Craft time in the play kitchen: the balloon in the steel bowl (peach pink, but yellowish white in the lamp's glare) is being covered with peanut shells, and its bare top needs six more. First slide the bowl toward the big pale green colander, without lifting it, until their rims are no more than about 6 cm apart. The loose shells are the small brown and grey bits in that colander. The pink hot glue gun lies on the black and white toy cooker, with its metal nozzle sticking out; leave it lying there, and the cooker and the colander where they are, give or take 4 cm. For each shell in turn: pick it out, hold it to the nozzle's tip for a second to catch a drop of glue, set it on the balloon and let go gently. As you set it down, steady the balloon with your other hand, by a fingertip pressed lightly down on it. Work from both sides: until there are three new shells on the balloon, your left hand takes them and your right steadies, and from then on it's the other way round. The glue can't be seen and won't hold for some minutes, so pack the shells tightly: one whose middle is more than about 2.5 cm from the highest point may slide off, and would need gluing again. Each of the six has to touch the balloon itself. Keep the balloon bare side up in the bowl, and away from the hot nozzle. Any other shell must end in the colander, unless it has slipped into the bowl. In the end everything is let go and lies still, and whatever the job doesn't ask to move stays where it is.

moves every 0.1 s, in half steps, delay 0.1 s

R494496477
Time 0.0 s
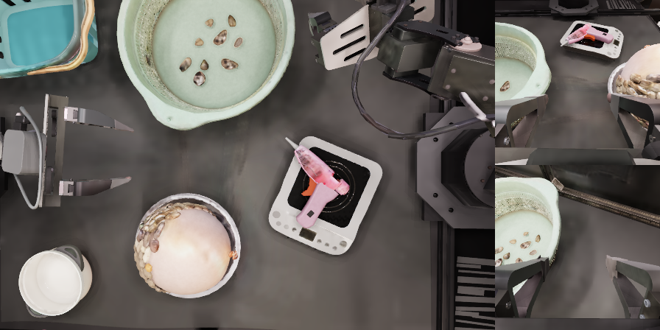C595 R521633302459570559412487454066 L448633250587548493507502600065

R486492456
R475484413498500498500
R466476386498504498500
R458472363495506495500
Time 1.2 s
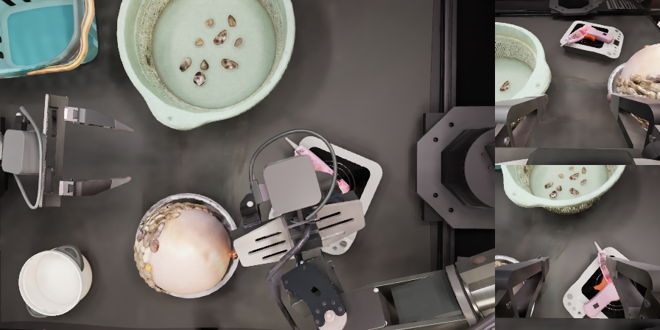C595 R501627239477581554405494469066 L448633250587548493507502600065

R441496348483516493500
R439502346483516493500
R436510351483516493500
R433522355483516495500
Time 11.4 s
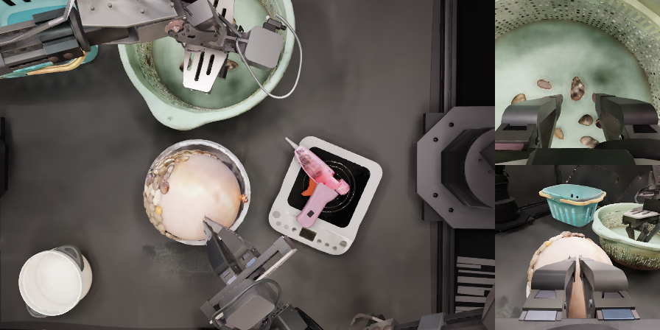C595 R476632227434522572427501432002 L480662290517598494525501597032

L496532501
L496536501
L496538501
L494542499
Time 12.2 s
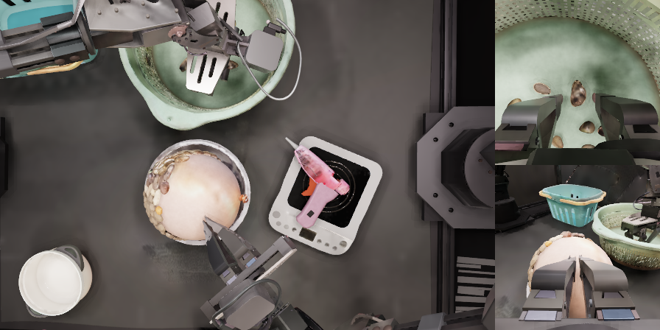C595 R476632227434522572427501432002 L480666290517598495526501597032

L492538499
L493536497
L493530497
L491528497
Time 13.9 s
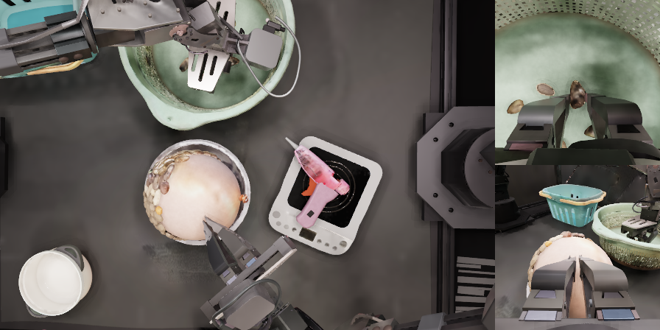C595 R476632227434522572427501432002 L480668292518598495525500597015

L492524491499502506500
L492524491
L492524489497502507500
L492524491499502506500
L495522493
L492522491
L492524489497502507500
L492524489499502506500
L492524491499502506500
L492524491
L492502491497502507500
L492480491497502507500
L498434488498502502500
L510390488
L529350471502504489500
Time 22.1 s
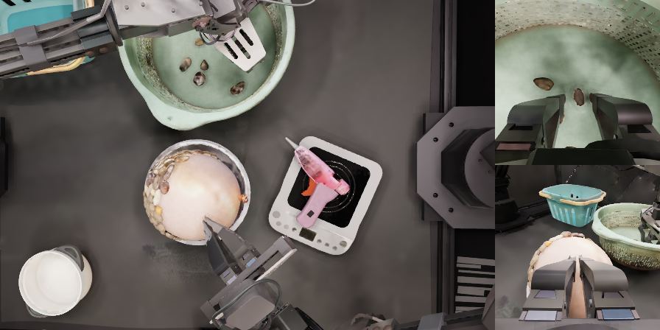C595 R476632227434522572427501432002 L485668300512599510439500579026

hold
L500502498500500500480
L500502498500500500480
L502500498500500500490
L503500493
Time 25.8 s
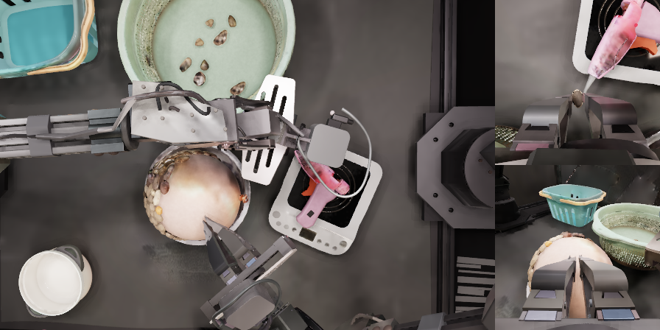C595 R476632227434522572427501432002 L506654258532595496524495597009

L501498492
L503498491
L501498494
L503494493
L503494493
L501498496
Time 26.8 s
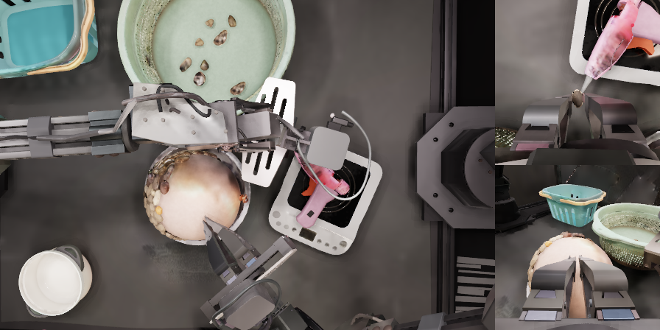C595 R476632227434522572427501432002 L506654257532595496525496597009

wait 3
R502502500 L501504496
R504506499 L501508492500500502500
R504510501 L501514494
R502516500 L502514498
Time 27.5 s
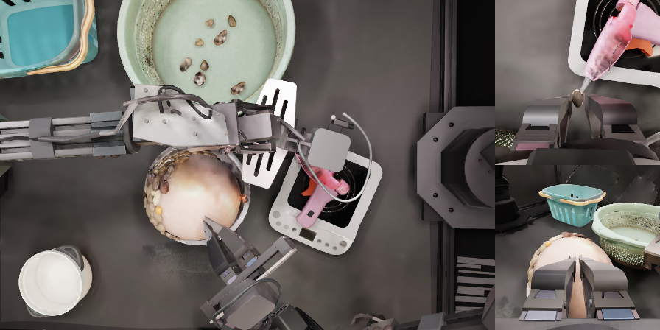C595 R476632227434522572427501432002 L506654256532595496526496597009

R502514500 L500514500
R502510500 L500516502
R500510500 L498518502
R502510500 L496518503
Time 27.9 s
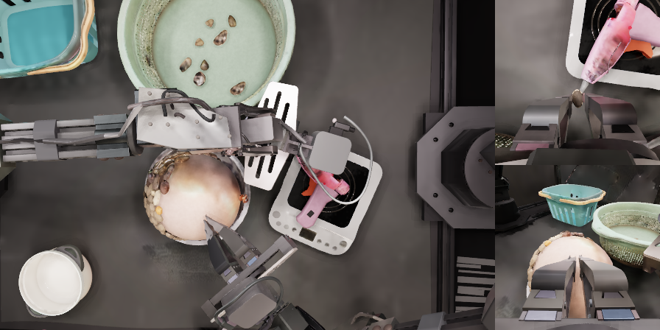C595 R476632227434522572426500432002 L507656256533594495526496597009

R502510500 L494516503
R502510500 L494514503
R500508498 L494510503
R500506500 L494510503
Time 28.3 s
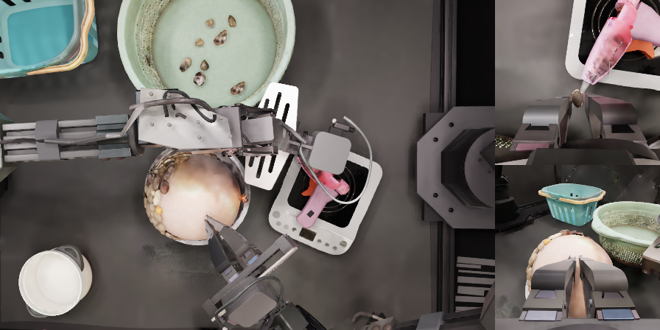C595 R476633227434522572427501432002 L507656256533594495526496597009

L494512503
L494508503
L496506503
L499502504
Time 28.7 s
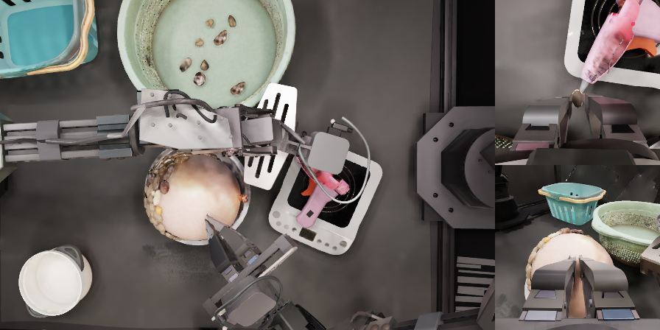C595 R476634227434522572427501432002 L506658255532595496526496597009

hold
hold
hold
L499500504
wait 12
R500502502
R500506502
R500508502
R500508500
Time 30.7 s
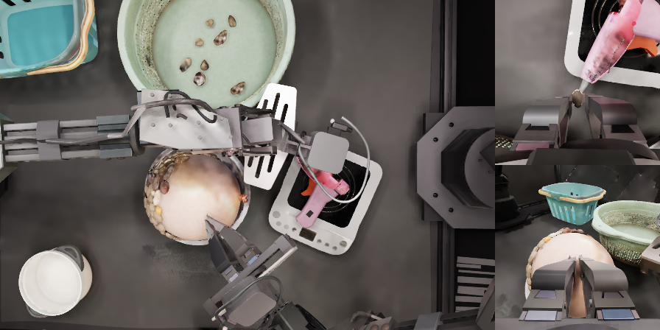C595 R476634227434522572427501432002 L506658256532595496525496597009

R500508500
R500508500
R502512502
R502510502
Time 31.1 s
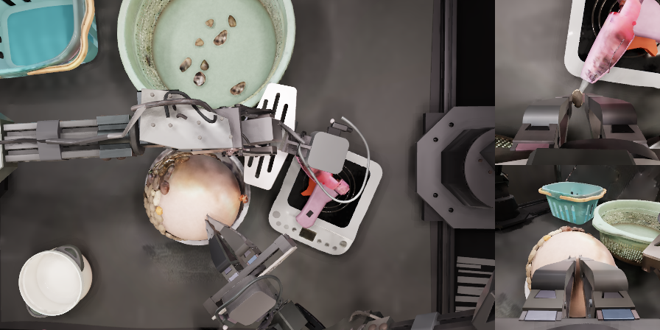C595 R476635227434522572427501432002 L506658256532595496525496597009

R502508502
R500506502
R502506500
R502506502
R502506502
R502504500
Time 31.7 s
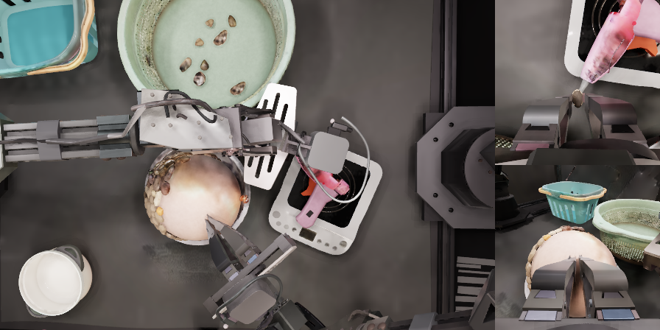C595 R476636227434522572427501432002 L506658256532595496525496597009

R500504500
R502506500
R502504500
R500504502
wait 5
L500474500
L500450500
R500500500 L478412488499484504500
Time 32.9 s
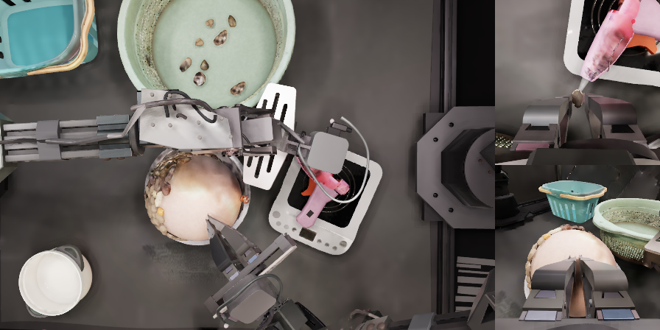C595 R476636227434522571427501432002 L506657256530595496526496597009

R500498500 L453382476497468509500
L424362456495444517500
L400360436490428524500
L384378429486426525500
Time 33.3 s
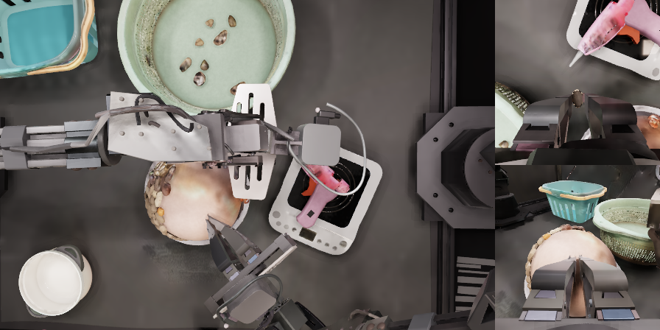C595 R476636227434522571427501432002 L495643252519598500498501600009

L374392430484428523500
R500496502 L393436443488452514500
L416474458493476507500
L453502472496492503500
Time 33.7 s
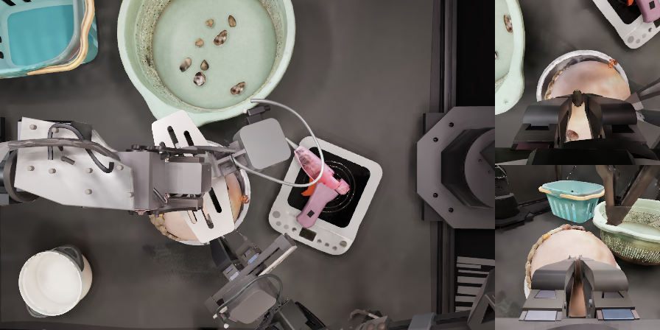C595 R476636227434522571427501432002 L476629242506600497459505591009

L481512485
L495506493
R500496500 L497498496
R500494500 L497490494
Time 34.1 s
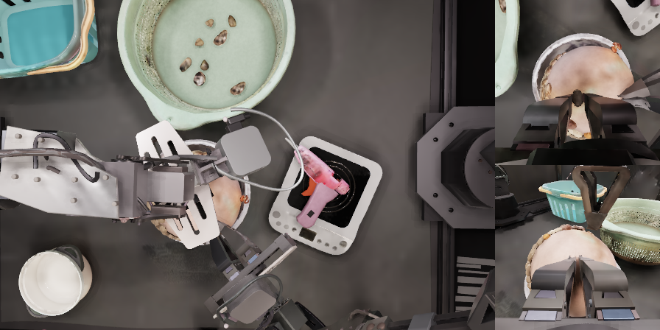C595 R476636227434522571427501432002 L472632239504600497457505590009

R500494500 L499488494
R502496500 L499488496
L499488494
L499490494
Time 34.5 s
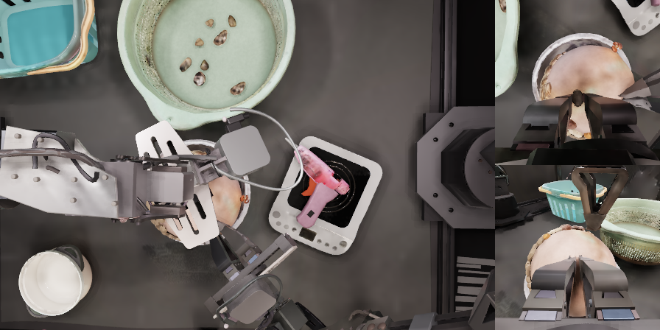C595 R476636227434522571427501432002 L472631239504600496457505590009

L500494498
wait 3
L500504498
L496508501
R500500502 L498514498
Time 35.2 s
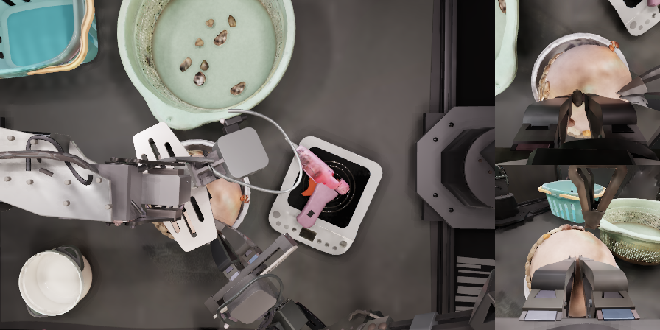C595 R476636227434522572427501432002 L472631239505600496457506590009

L498516500
L500516500
R500502500 L500514500
L500510500
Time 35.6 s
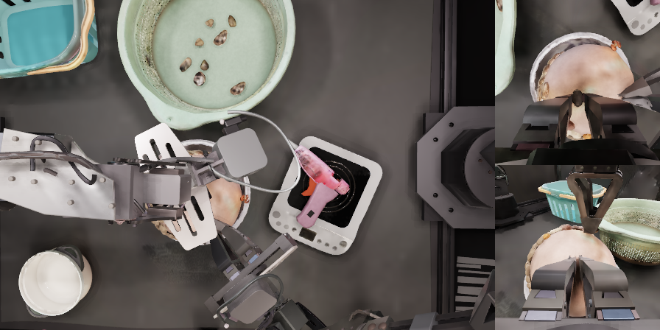C595 R476636227434522572427501432002 L472633239505600496457506590009

L500508500
L498506500
L498504500
hold
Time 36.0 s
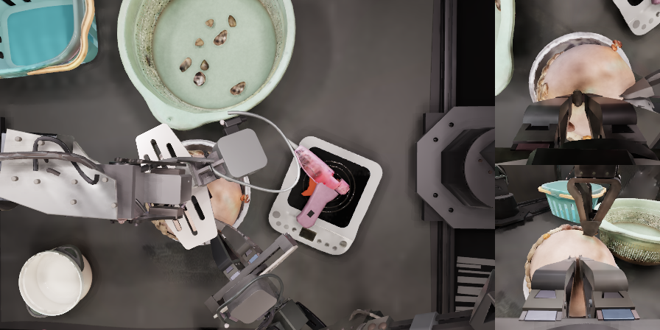C595 R476636227434522572427501432002 L471634239505600496457506590009

hold
R498502498
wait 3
R500504500 L502504500
L502506502
L500504502
L500506502
L500504502
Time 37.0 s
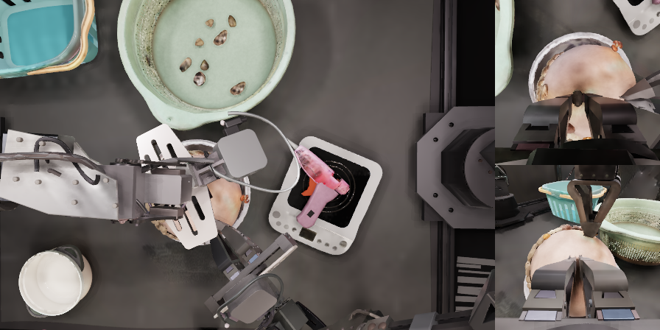C595 R476636227434522571427501432002 L471634239506600496457506590009

L500504502
L500506502
L500502502
R500500498 L500504500
hold
L500504502
hold
hold
hold
R500498500
hold
hold
R500496500
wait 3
R500496500
L502504502
L502506500
hold
R498496498
R498496498
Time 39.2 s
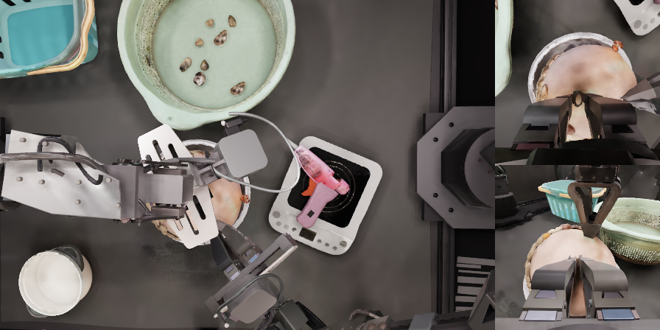C595 R476636227434522572427501432002 L472635239505600496457506590009

R498496500
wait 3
R500498500
R500498500
hold
R500502500
hold
L500500500500500500514
R500504500 L500500500500500500508
R500504502
R501504504 L499500496
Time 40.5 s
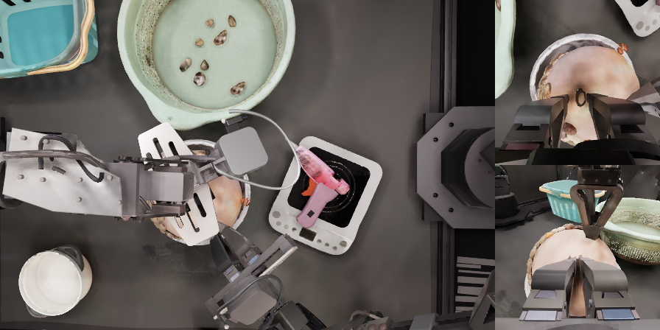C595 R476636226433522571427501432002 L472635239505600497456505590018

R500506502
R500506502
R500506500
R500506502
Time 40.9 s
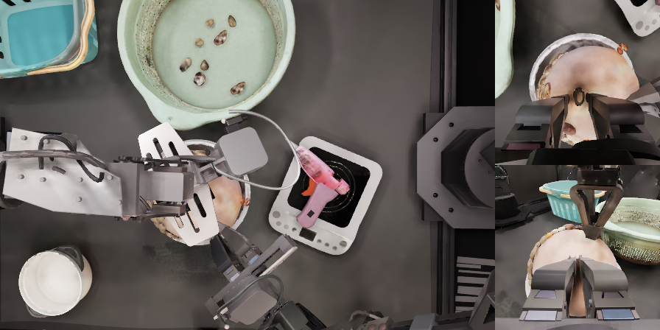C595 R476636226433522571427501432002 L472635239505600497456505590017

R500508502
R500508502 L498496498
R501508504 L500492498
R503506504 L500474498
R502506502 L500456498
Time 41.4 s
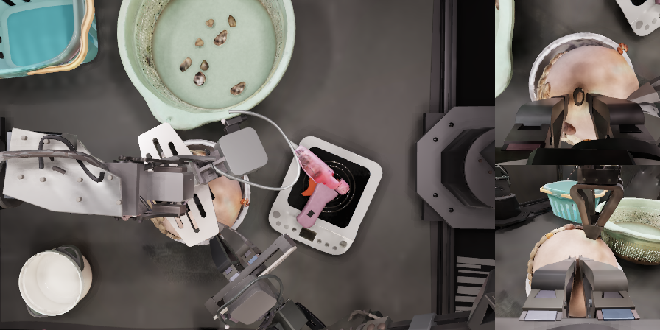C595 R476636226433522571427501431002 L471635239505600496456505590017

R502506502 L494448538
R502504502 L489446577500500500500
R503504504 L481460625498494502500
R500502500 L476474656499488504500
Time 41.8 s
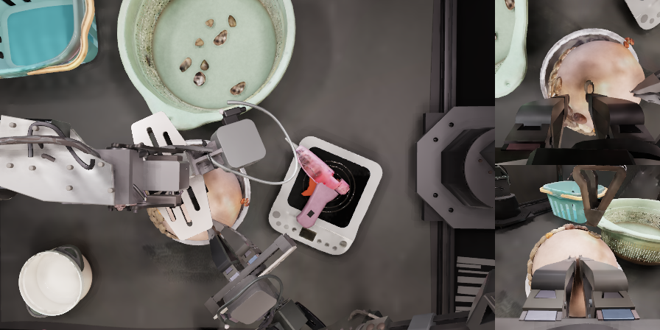C595 R476636226433522571427501431002 L469631245501600496459504591017

L473498663499486508500
R502500500 L472514657500486510500
R502500502 L474546642500488512500
R502500502 L476568632498488513500
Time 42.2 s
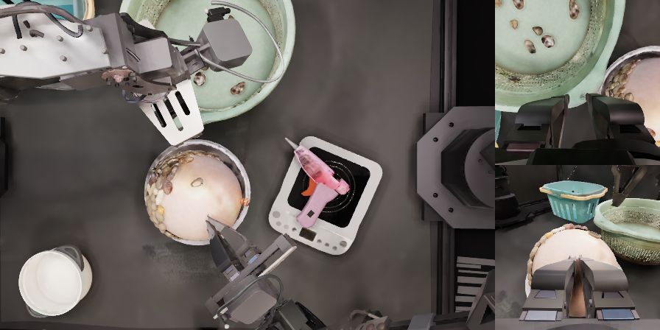C595 R476636226433522571427501431002 L464633271494600494453502588017

R500498500 L483584604500490510500
R502498502 L489596579499492508500
R502496502 L496582547
R502496502 L496564523
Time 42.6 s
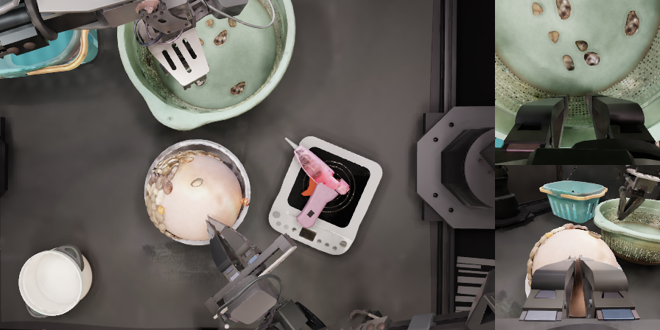C595 R476636226433522571427501432002 L461649288488599492449500586017

R500494500 L498532511
R500492500 L499510508
R500492500 L499500508
R500492500 L499498508
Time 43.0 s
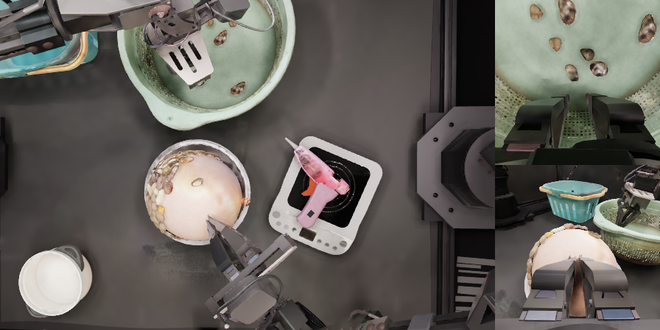C595 R476637227433522571427501431002 L461656289487599492448500586017

R500492500 L497496509
R500488500 L497496509
R500488500 L499496508
R498490500 L499496506
R498490500 L501496504
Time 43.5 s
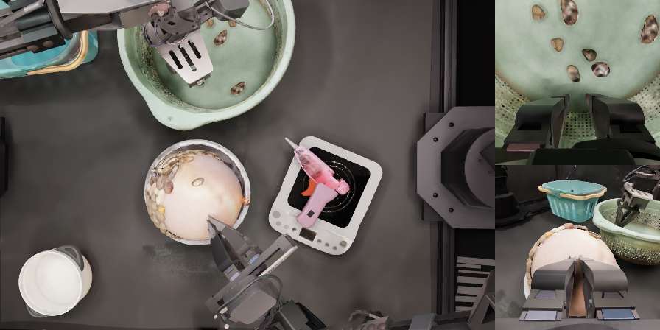C595 R476636227434522571427502432002 L460656289487599492448500586017

R498490500 L500496500
R500490500 L502496500
R498492498
R499494496
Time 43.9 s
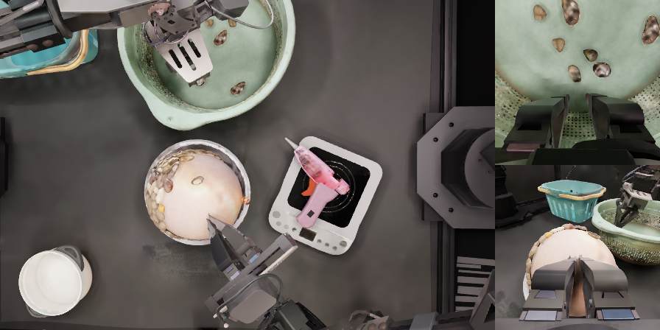C595 R476636227434522572427501432002 L460656289487599492448500585017

R497496496
L502496500
R499498496 L502496500
R500500498
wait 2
R500504498
R500504498
R500504500 L500496502
R500504500
R500504500
R500506500
R500508500
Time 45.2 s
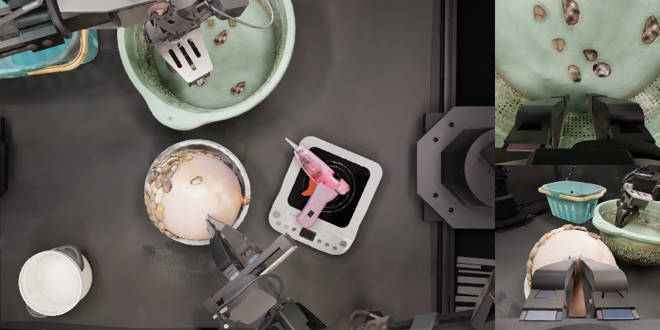C595 R476635227434522572427501432002 L460656289487599492448500585017

R500508500 L500504502502500500510
R500508500 L498508502502500500510
R502506500 L498512500500500500506
R500504500 L498516498
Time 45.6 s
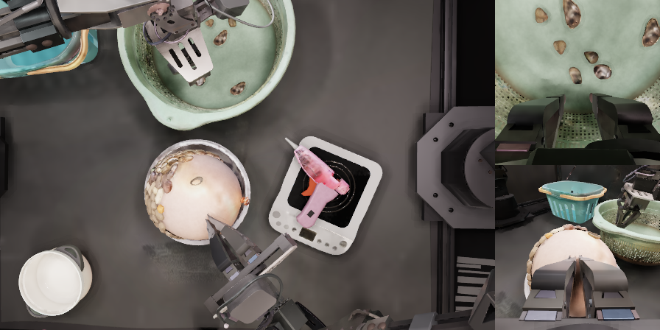C595 R476636227434522571427501432002 L461656290488599493448499586026

R500504502 L496516499
L495520497
L497522494
L495524497
